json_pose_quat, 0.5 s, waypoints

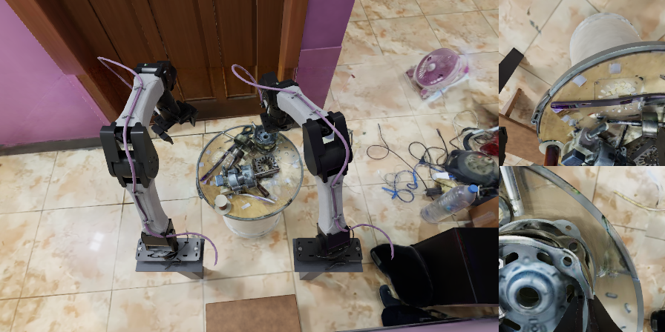R 412 -98 92, 15 -1 -99, 28 -96 5, 2. L 352 217 170, -8 -12 -99, 73 -69 3, 89. Camera -181 -27 968, 45 2 -89, 0 -100 -2
{"right": {"position": [0.412, -0.098, 0.092], "rotation": [0.014, 0.987, 0.144, 0.076], "gripper": 0.002}, "left": {"position": [0.352, 0.217, 0.170], "rotation": [0.041, 0.916, 0.393, -0.062], "gripper": 0.089}}

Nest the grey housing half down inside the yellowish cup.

{"right": {"position": [0.410, -0.102, 0.083], "rotation": [-0.026, 0.987, 0.144, 0.072], "gripper": 0.000}, "left": {"rotation": [0.042, 0.916, 0.394, -0.061], "gripper": 0.090}}
